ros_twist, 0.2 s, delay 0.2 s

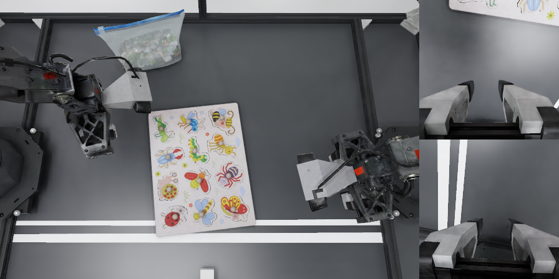R -40 -264 103, 0 -1 -100, 98 18 0, 31. L 77 209 96, 0 2 -100, -97 -26 0, 31. Camera -130 -13 704, 29 1 -96, 0 -100 -1

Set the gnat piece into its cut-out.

right_twist: {linear: {x: 0.000, y: 0.000, z: 0.000}, angular: {x: 0.00, y: 0.00, z: 0.00}}
right_gripper: {position: 0.031}
left_twist: {linear: {x: -0.016, y: 0.055, z: 0.011}, angular: {x: 0.00, y: 0.00, z: 0.00}}
left_gripper: {position: 0.031}
